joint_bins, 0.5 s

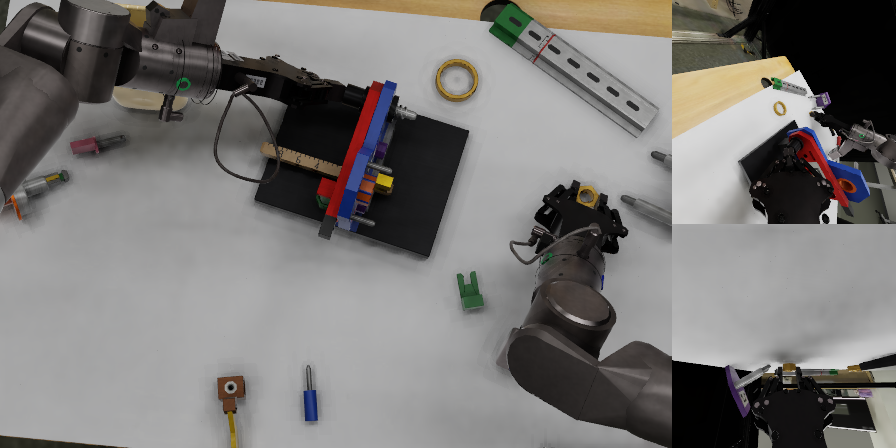R joints 25 45 -75 -95 -96 6 63, 424 -243 21, 66 -23 -71, 34 94 0, 23. L joints -46 25 67 -48 -67 34 -45, 495 29 79, 10 -86 -50, -53 -47 71, 0. Camera 149 -7 1087, 20 2 -98, 10 -99 0

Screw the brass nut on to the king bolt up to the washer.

122 157 141 97 147 142 97 0 128 128 128 128 128 128 128 0
